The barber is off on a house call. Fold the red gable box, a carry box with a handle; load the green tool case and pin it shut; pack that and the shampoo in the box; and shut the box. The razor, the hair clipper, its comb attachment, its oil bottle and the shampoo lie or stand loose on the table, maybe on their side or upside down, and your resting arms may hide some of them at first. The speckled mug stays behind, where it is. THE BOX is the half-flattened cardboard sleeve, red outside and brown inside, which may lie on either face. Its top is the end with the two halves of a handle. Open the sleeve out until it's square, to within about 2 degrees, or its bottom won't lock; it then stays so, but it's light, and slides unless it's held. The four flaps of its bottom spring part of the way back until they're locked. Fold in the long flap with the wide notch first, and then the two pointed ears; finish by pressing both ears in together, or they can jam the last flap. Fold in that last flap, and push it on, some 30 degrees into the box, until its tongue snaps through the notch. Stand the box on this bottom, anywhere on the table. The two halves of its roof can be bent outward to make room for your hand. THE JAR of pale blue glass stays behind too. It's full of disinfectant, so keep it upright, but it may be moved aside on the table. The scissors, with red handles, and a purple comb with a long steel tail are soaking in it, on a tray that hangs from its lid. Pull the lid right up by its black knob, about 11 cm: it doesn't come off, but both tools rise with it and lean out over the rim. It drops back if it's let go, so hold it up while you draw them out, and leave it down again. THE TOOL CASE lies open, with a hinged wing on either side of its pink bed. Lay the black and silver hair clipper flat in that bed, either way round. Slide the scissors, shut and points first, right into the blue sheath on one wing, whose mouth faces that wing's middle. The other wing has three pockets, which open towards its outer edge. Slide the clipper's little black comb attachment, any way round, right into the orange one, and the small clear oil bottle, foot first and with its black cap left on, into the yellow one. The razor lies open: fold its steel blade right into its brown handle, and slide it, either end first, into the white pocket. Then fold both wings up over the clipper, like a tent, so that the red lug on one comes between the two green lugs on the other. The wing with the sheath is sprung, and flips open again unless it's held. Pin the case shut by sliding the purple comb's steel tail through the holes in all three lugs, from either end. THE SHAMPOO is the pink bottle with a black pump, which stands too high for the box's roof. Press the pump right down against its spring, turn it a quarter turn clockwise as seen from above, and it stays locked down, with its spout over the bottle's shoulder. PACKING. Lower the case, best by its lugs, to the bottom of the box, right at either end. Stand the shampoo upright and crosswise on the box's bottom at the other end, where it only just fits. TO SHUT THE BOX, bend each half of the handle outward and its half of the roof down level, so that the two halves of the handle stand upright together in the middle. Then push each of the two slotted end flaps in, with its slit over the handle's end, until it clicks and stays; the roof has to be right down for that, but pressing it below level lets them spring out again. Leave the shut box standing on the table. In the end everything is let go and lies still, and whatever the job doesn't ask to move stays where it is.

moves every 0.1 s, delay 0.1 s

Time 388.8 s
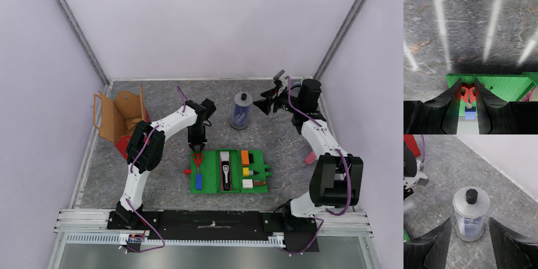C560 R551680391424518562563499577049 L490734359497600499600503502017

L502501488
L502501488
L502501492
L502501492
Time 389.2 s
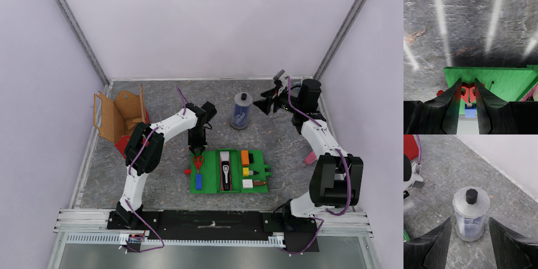C560 R551680391424518562563499577049 L490734355497600499600503501017

L502501493
L501501492
L502500491
L502500491
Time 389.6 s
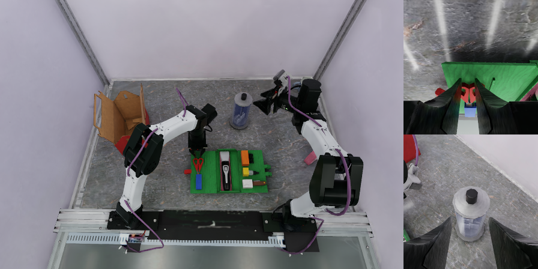C560 R551680391424518562563499577049 L490734353497600499600503502017

L501501492
L501501495
L501501497
L501501497
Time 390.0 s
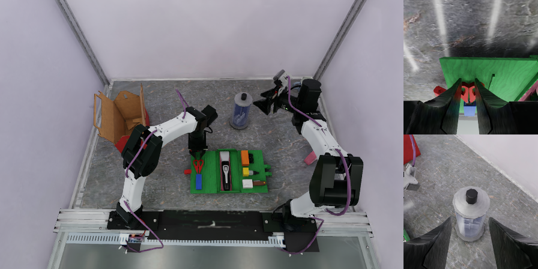C560 R551680391424518562563499577049 L490734352498600500600502502017

L501502497
L501502497
L501501497
L501501497
L501501497
L500501497
L500501497
L499501498
L499501498
L499501499
L499501499
L499501499
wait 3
R503502486493502501500 L500502498
R507503471485503503500 L499502497
R507503472486503503500 L499502497
R509503465482505504500 L499488499
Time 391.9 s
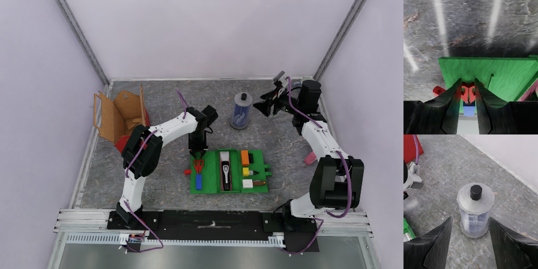C560 R551681386424521561564506577049 L491734352498600500600502502017

R511508461479506505500 L499474501
R510513467480505505500 L500474502
R511516463478505505500 L501465505
R510517461477505505500 L500462506502500499500
